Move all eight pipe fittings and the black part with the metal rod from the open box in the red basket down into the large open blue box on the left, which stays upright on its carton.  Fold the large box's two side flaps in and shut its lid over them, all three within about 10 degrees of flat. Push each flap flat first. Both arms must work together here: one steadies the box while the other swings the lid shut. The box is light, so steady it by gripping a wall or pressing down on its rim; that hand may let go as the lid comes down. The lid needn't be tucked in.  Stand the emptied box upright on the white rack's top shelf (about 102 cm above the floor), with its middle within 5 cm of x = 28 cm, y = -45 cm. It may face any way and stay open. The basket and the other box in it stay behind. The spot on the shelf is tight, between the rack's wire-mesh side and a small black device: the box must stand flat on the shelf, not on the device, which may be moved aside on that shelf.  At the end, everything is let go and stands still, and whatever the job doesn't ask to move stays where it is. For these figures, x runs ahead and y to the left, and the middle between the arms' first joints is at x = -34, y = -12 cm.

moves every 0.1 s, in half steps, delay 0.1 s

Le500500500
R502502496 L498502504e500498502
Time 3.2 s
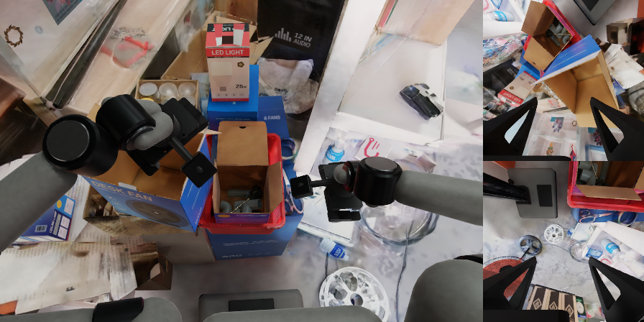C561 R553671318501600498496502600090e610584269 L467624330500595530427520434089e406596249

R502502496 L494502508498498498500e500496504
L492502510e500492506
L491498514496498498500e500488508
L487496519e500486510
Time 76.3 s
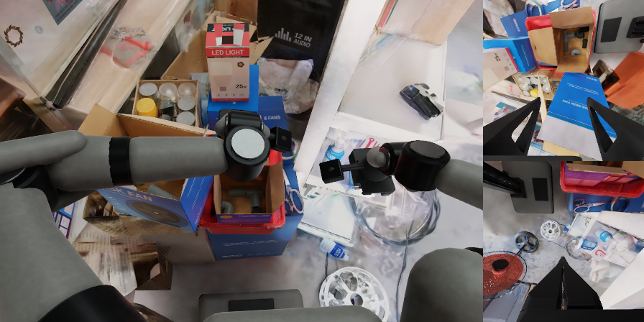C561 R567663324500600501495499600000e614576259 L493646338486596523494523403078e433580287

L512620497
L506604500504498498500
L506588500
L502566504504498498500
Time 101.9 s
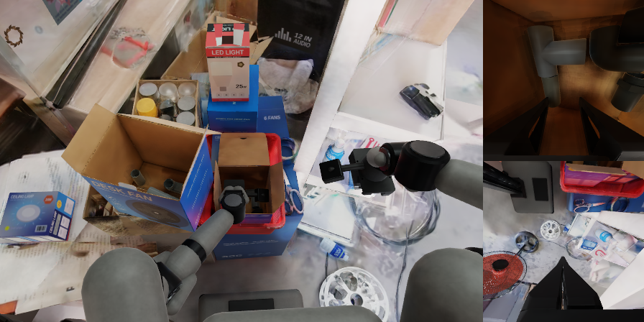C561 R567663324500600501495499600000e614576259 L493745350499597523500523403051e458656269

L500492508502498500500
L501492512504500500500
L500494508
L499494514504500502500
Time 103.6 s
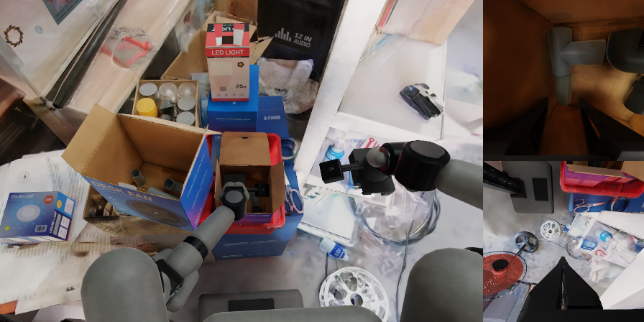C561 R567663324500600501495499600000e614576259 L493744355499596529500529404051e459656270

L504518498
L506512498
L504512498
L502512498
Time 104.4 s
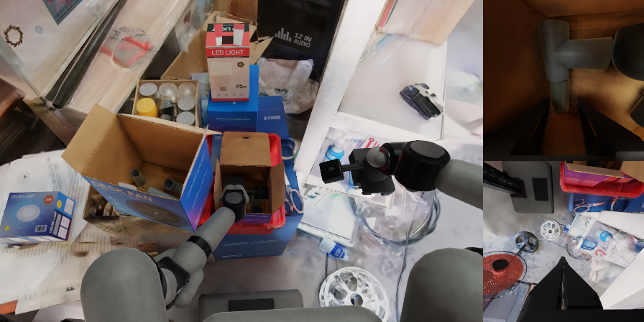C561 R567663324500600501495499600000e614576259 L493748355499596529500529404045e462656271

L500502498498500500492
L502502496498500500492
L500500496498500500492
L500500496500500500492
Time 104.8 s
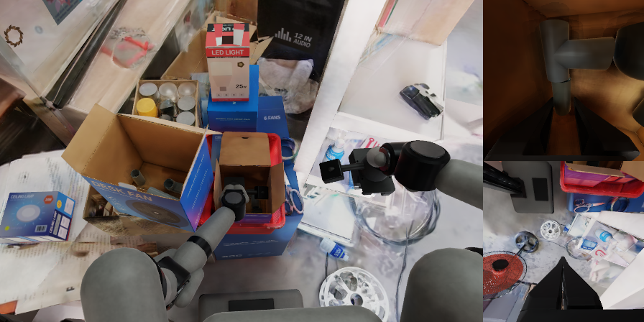C561 R567663324500600501495499600000e614576259 L493748355499595530499530405031e462656271

L500502496500500500492
L502502496500500500492
L502502496498500500495
L502502496498500500495
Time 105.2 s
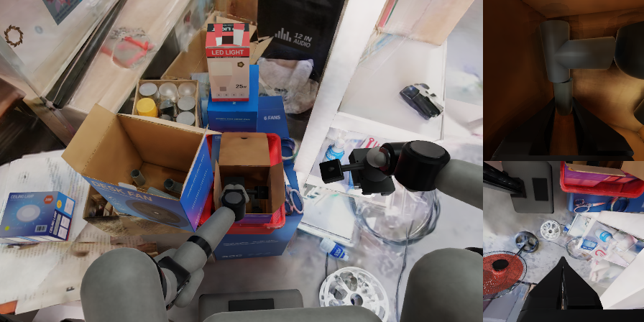C561 R567663324500600501495499600000e614576259 L493748355499595530499530405027e462656271

L502502496500500500506
hold
hold
hold
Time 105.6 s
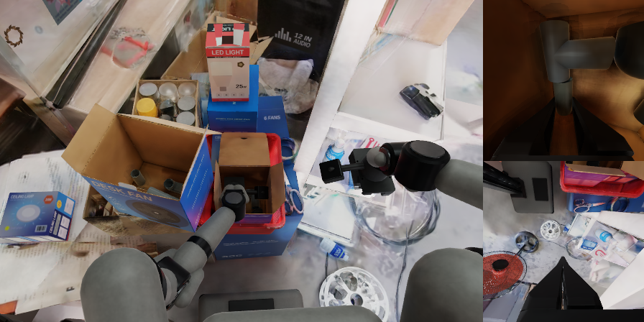C561 R567663324500600501495499600000e614576259 L493748355499595530500530405027e462656271

hold
L498488498
L492476496
L484456497502500502500
L474442503504498504500
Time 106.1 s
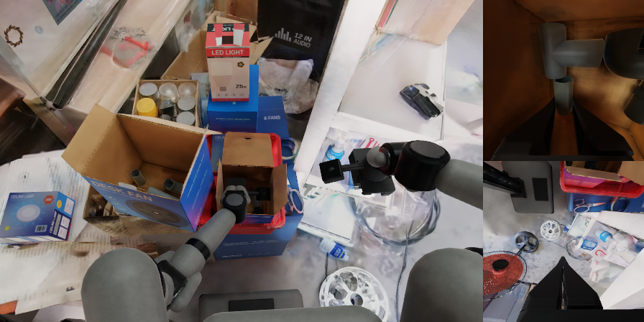C561 R567663324500600501495499600000e614576259 L494746353500596529499529404027e459657269

L476434503506498504500
L478432503508498502500
L484428505508498502500
L488426509508498500500
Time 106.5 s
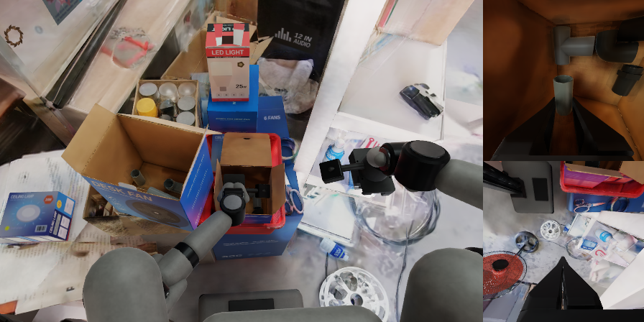C561 R567663324500600501495499600000e614576259 L493734352499595532499532405027e451655266

L491418514508500500500
L489410518508498500500
L487404517510498502500
L489400518510498502500
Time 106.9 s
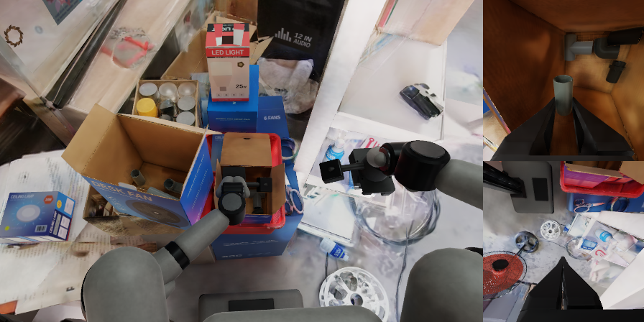C561 R567663324500600501495499600000e614576259 L494719351500593536499536407027e444652265

L489388518510498502500
L489376520512498503500
L491366520510500502500
L493364514506502502500
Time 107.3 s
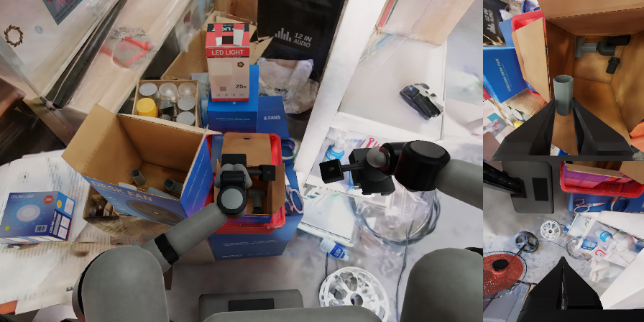C561 R567663324500600501495499600000e614576259 L494698352500592540499540408027e438646268

L496362510504504502500
L500362506504506500500
L502366500502508502500
L504366496502508502500e468396549
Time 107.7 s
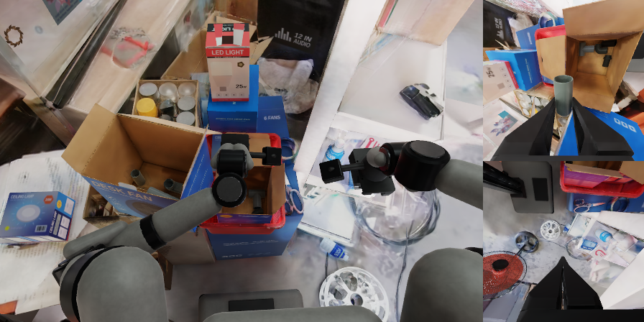C561 R567663324500600501495499600000e614576259 L496673351502592539496539408027e432634275

L502366494504510504500e468382545
L498360492504512506500
L495362488506512506500
L495366484506512506500
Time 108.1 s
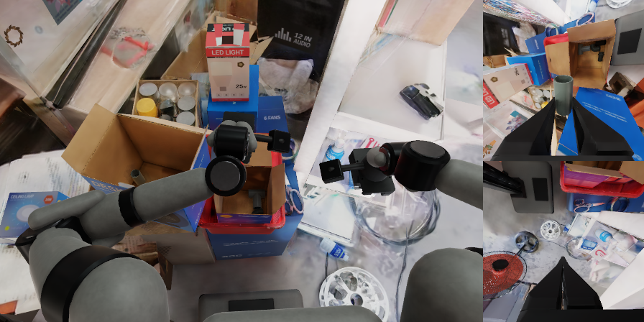C561 R567663324500600501495499600000e614576259 L498649347504593538487538408027e426615282

L479368483510510510500
L467364482515508513500
L439378485519504515500
L419394486521500517500
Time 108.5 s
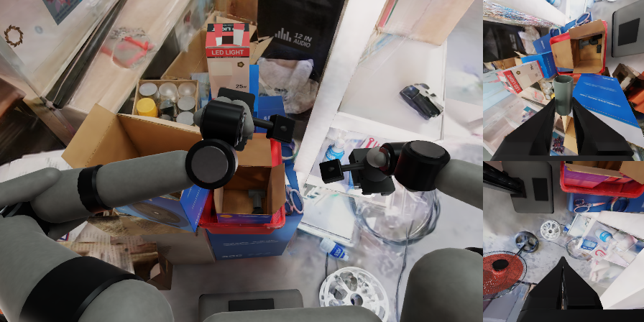C561 R567663324500600501495499600000e614576259 L494626341502591541477540411027e421592278

L380428496521490513500e473328357
L359454511522482507500
L373524512506484496500
L393562513497490486500
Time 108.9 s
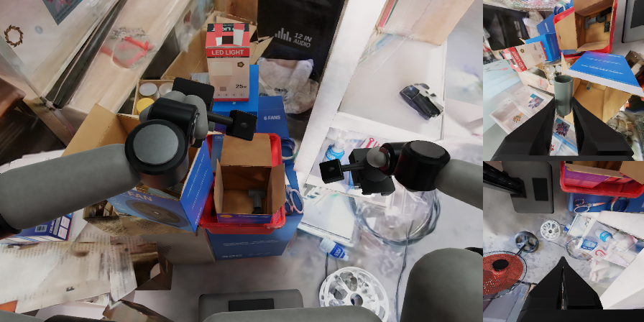C561 R567663324500600501495499600000e614576259 L473618340494587549479547414027e415566257

L419586514489498477500e488500449
L427594519485500473500e495502472
L453590520485504471500
L473584525487506469500
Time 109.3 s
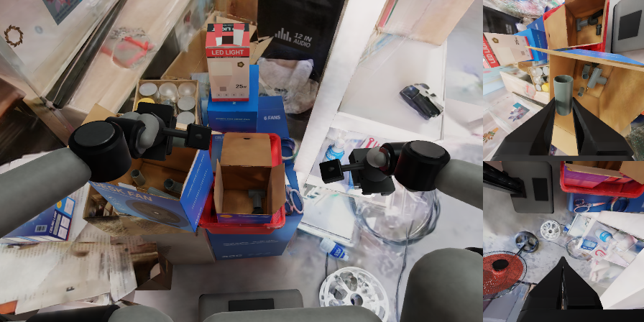C561 R567663324500600501495499600000e614576259 L459637342509591539486540410027e411568248

L489598516481510469500
L495600514481510469500
L509602512483512473500
L510606510485510477500
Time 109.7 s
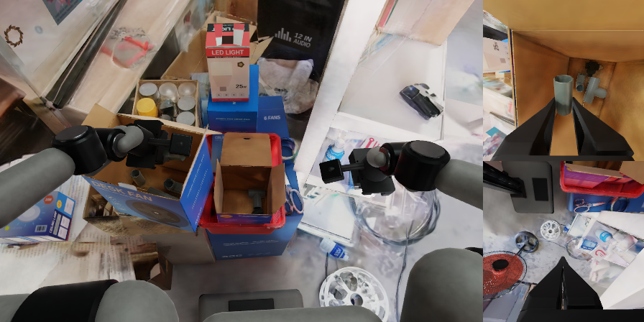C561 R567663324500600501495499600000e614576259 L455658343530592525488530405027e410577254

L510596510495508486500
L506584510502504496500
L503562514506502500500
L501548516
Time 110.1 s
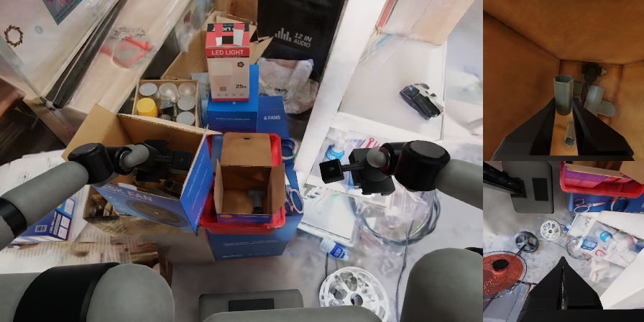C561 R567663324500600501495499600000e614576259 L456679343538591518486525404027e409589261

L497532518506500500500
L495520520508500500500
L497504520508500500514
L497496514504500500512
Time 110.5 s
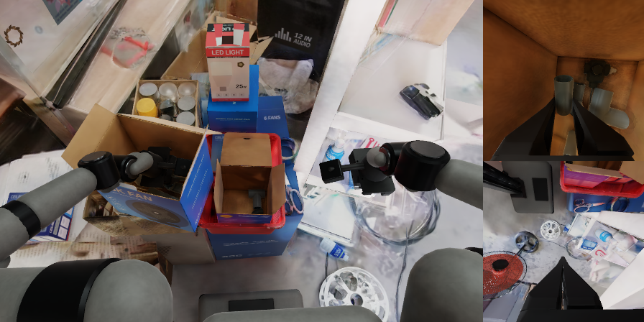C561 R567663324500600501495499600000e614576259 L456686344538590520486527405029e410594263

L495492514504500502508
L497490514
L497488514
L499488514
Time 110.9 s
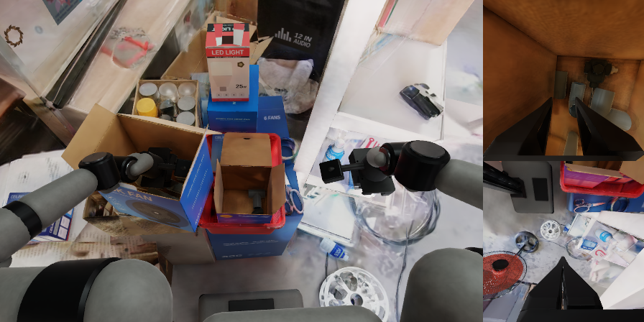C561 R567663324500600501495499600000e614576259 L456687344538590520486527405038e410595263

L500490510
L500492510
L498494506
hold
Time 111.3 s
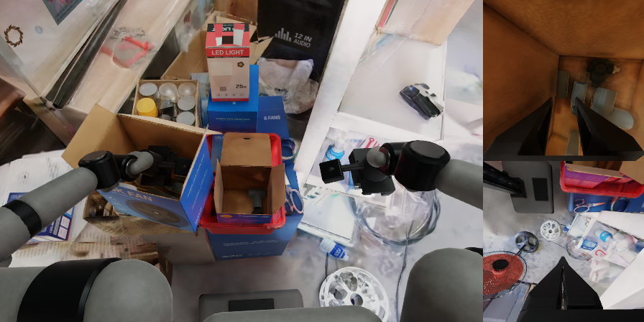C561 R567663324500600501495499600000e614576259 L456686345538590521485528405038e410594263

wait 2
L496472506
L492446508504500502500
L492414508
L492400504
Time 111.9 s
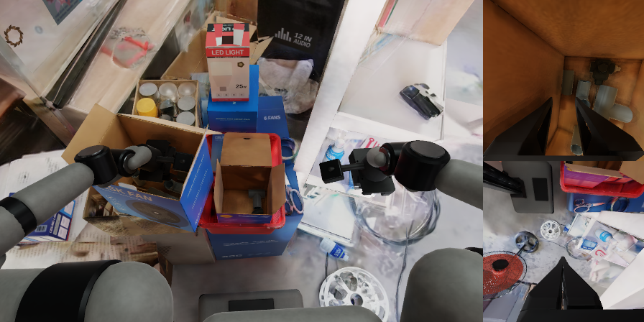C561 R567663324500600501495499600000e614576259 L455679347537590523485530406038e410590262

L498386498500498502500
L506380494
L517382487500496506500
L523386481500494510500
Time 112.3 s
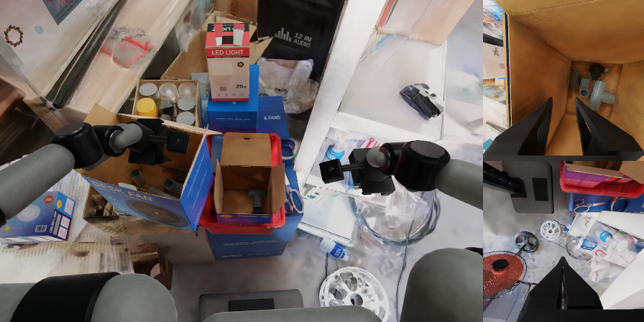C561 R567663324500600501495499600000e614576259 L456657347536590525486531406038e410579256

L539388476497496512500
L545396472495494512500
L561404471495496512500
L573408471496498510500
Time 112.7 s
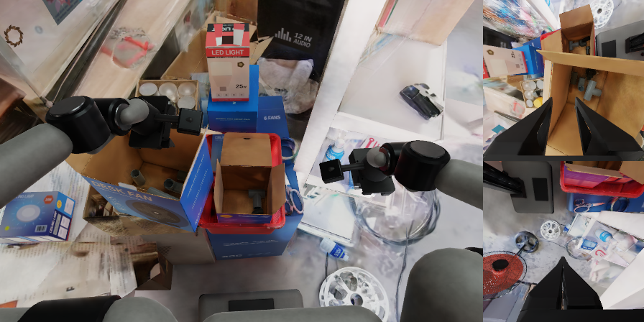C561 R567663324500600501495499600000e614576259 L463635343526593525489529405038e412569253

L597432475494500506500
L611454473492500506500
L615510475492502504500
L613554477492502504500
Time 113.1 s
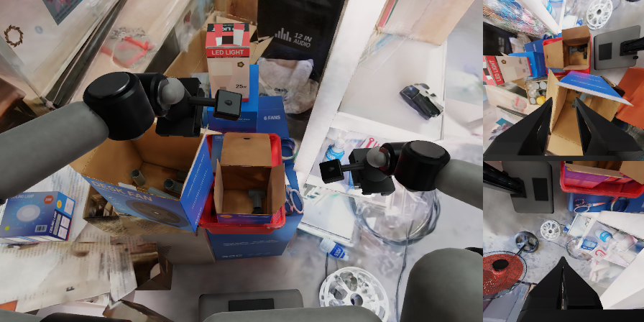C561 R567663324500600501495499600000e614576259 L480623340519595524491526404038e416567260

L589594482494498506500
L571604487500496508500
L547614490501492512500e543556574
L537616490499490512500e547564568
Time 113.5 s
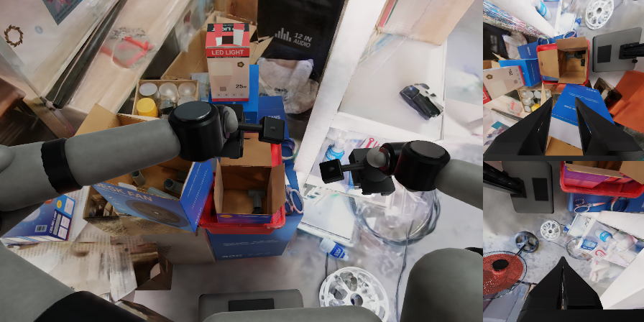C561 R567663324500600501495499600000e614576259 L495640337513596524493525403038e423575277

L527616489499492512500
L523616489499492512500
L513606489500492510500
L508590490500494508500
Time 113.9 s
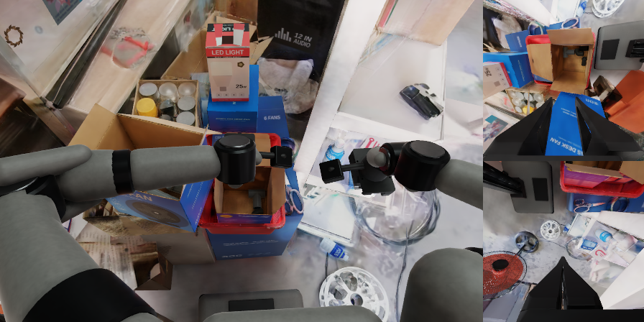C561 R567663324500600501495499600000e614576259 L499662336502597526498526403038e431588288

L502570496500496506500
L498558498
L498544500500500502500
L498538502502500502500
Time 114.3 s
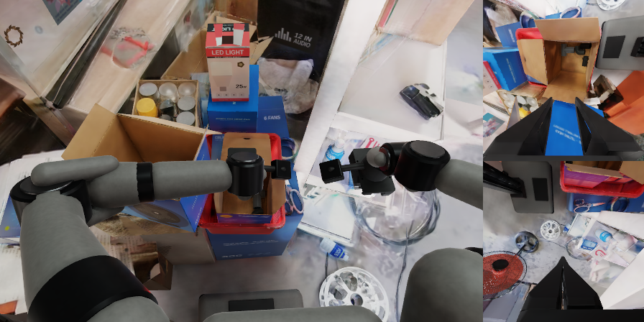C561 R567663324500600501495499600000e614576259 L498675337497596527500527404038e434598291

L504522500
L506512496
L504506496
L504504496
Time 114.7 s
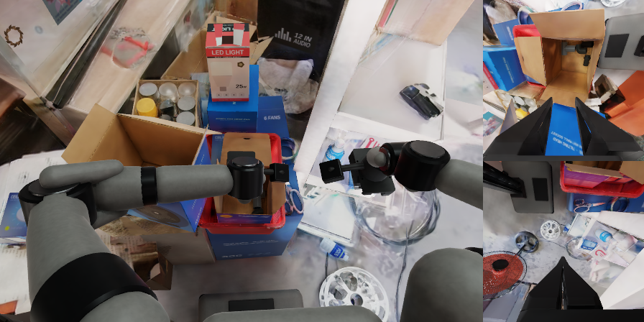C561 R567663324500600501495499600000e614576259 L498678337496596528500528404038e435601291

L504504496
L504504496
L502504496
hold
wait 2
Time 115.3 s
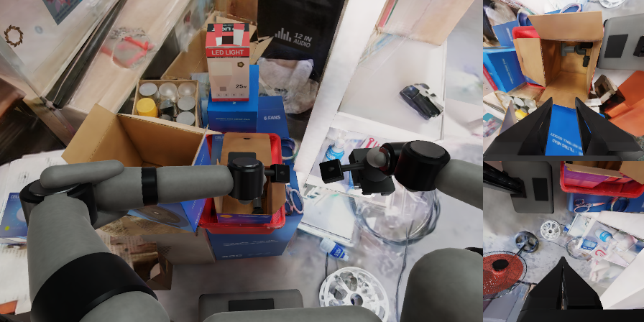C561 R567663324500600501495499600000e614576259 L499679337497596528500528404038e435602291

hold
Le492526492
Le487554481
L500502490e485570475
L496506492e487574471
L499504488494496498500e490578467
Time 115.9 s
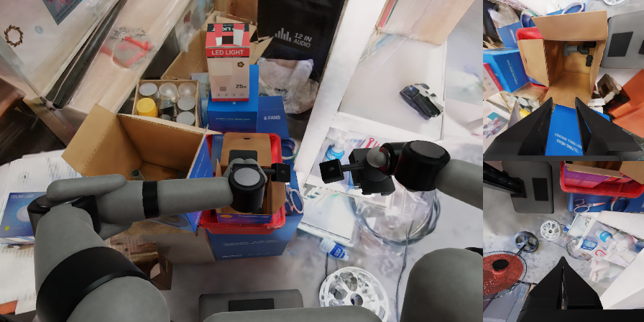C561 R567663324500600501495499600000e614576259 L499678339496595531497531405038e433609288

L503506480492496496500e494586462
L503512472490496496500e496598454
L501514474488496495500e499610444
L499504486494498498500e503618438
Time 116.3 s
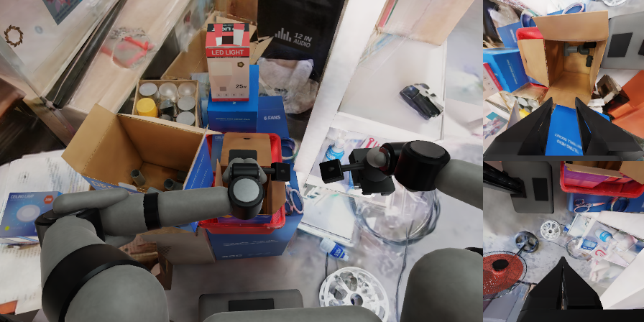C561 R567663324500600501495499600000e614576259 L499679339497595530498530404038e433616286

L498500492e505610444
L497502488e505600446
L493504488e504590450
L491502488e504580456
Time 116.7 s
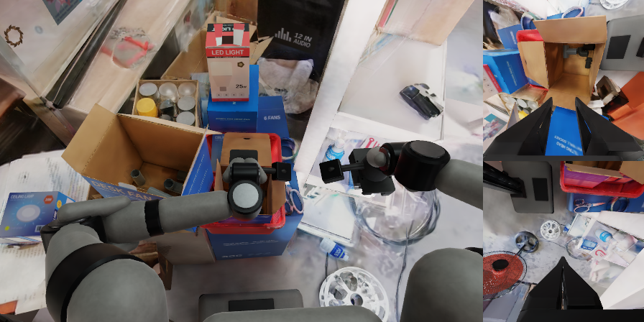C561 R567663324500600501495499600000e614576259 L500679339499596529498529404038e432621284

L489502487
L489502485496496504500
L492502492e506556468
L496498498e506558468
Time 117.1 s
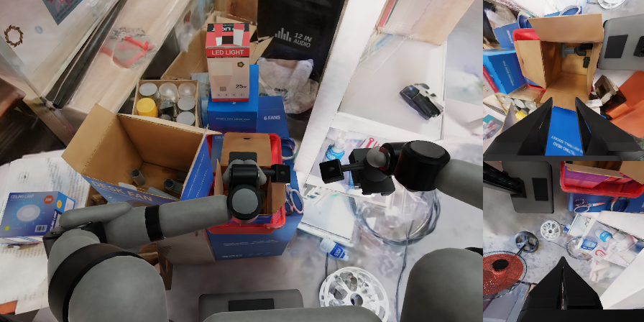C561 R567663324500600501495499600000e614576259 L499679338497596528499528404038e432624282

L498502492
L501506484
L500500490
L498494498
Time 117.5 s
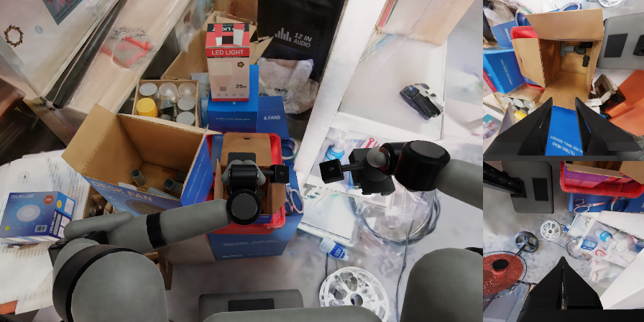C561 R567663324500600501495499600000e614576259 L498680337497596527499527404038e433629279

L498498500
hold
hold
hold
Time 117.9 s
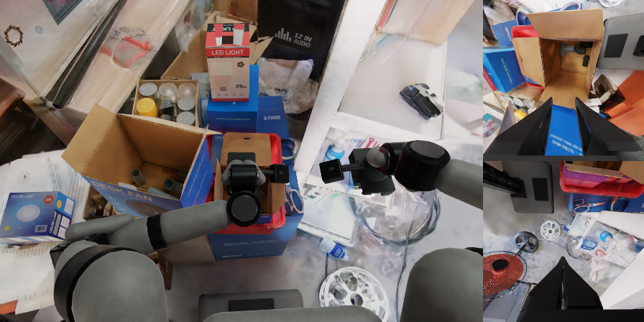C561 R567663324500600501495499600000e614576259 L498679337497596527499527404038e433630279

hold
hold
L496528496494498494500
L490558494489494487500
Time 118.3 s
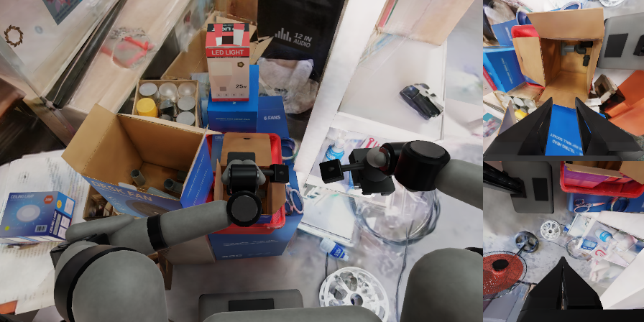C561 R567663324500600501495499600000e614576259 L498679337497596527500527404038e433631278

L491554488490494492500
L488560491490498496500e495512484
L486564509494498494500e497514484
L475562515494496496500
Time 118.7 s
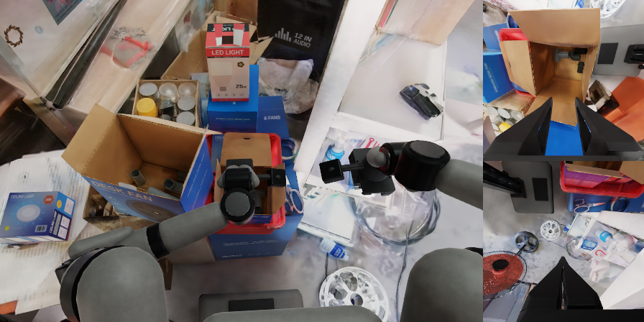C561 R567663324500600501495499600000e614576259 L499689337505598521503521402038e433638273

L482568505494498500500
L488576505494502502500
L490568510
L496564508498502500500
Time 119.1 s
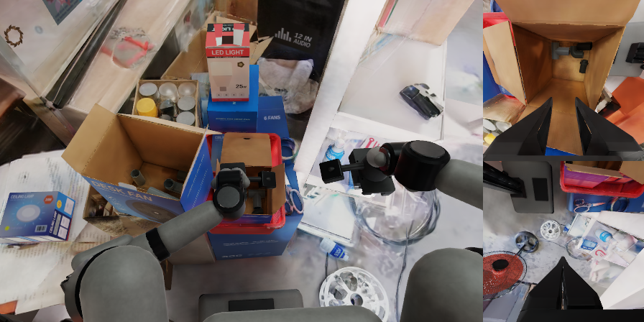C561 R567663324500600501495499600000e614576259 L495702340505598518504518402038e434642270

L498570508498506502500
L496564502496504504500
L498562502496504504500
L502566508498504504500
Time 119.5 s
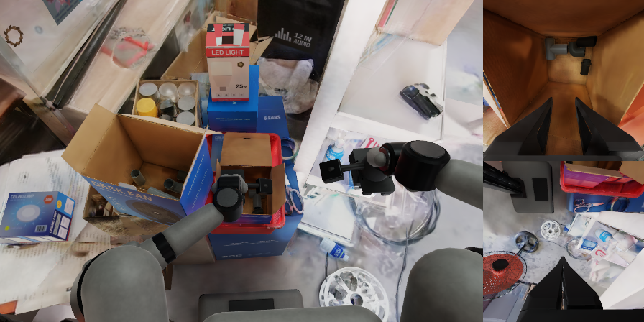C561 R567663324500600501495499600000e614576259 L494714341503599516500516401038e438646268

L498548506
L500546494494502502500
L500548498494504504500
L496538502494502504500
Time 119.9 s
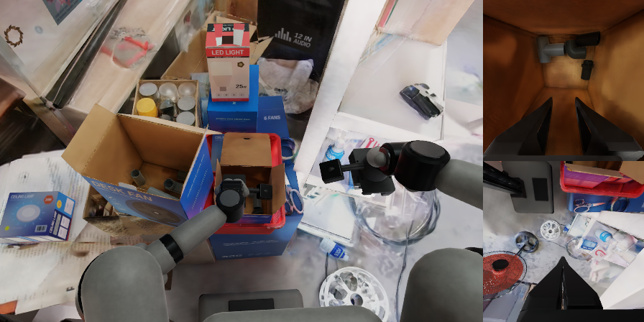C561 R567663324500600501495499600000e614576259 L494725341501599512497512401038e442649268

L498530496494502504500
L498530492492500502500
L496526492494500502500
L496522496
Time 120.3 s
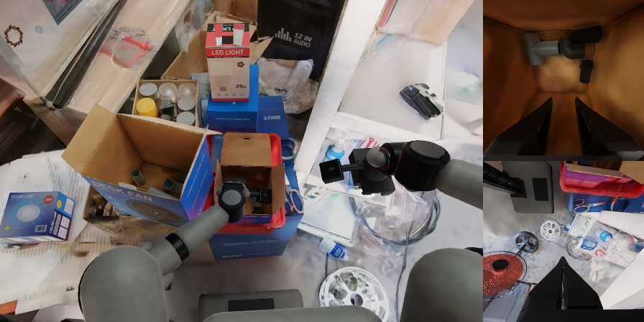C561 R567663324500600501495499600000e614576259 L494731340500600508495508400038e445650270

L500522496498500500500
L498522496
L498518498
L498516500
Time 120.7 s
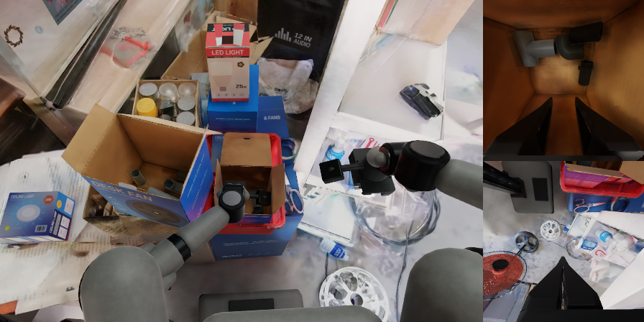C561 R567663324500600501495499600000e614576259 L494734339499600506495506400038e447651270

L498516500
L496516500
L496516502
L496516500
